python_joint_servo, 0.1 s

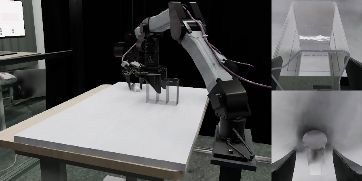R joints -11 144 124 -71 0 46, 451 -293 14, -3 0 -100, -84 -54 2, 52. L joints -48 140 127 -79 0 -49, 280 -116 62, -2 1 -100, 2 -100 -1, 87. Camera 20 934 320, 32 -92 -24, -94 -33 1
right.servo_j([-0.196, 2.515, 2.164, -1.243, 0.003, 0.811])
right.gripper.move(0.052)
left.servo_j([-0.830, 2.446, 2.219, -1.371, 0.005, -0.850])
left.gripper.move(0.087)

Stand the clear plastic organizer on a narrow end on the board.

right.gripper.move(0.010)
left.gripper.move(0.045)
